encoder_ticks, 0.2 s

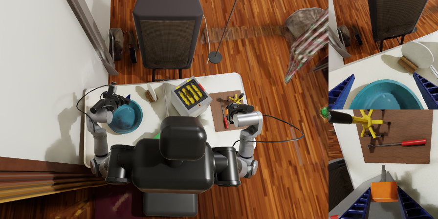R joints -6 -33 -25 -135 -44 109 8, 327 -349 239, 43 -2 -90, -90 -3 -43, 44. L joints -2 28 23 -125 48 74 102, 433 314 262, 77 -23 -60, -26 -96 4, 103. Camera -45 28 1403, 31 1 -95, 2 -100 -1
1981,1677,1762,515,1549,3285,2138,44,2024,2366,2309,624,2593,2888,3203,103

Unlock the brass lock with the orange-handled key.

1933,1572,1820,513,1452,3294,2357,0,2024,2366,2309,624,2593,2888,3203,103
